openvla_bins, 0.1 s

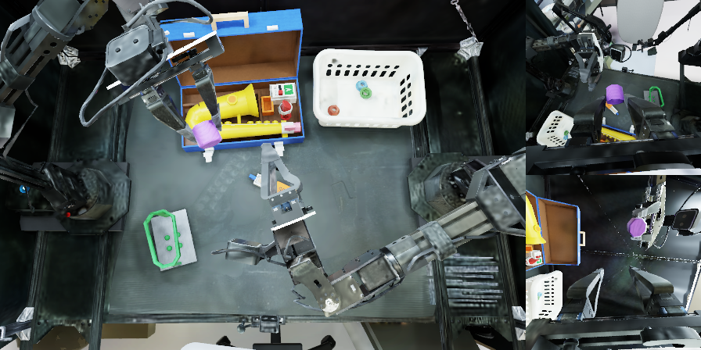R 12 -31 481, -38 -91 15, -16 -10 -98, 49. L -82 -65 454, 40 81 42, -91 40 10, 31. Camera 860, -2 -22 -98

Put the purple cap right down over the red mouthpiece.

128 128 128 128 128 128 207 132 125 131 128 127 128 0
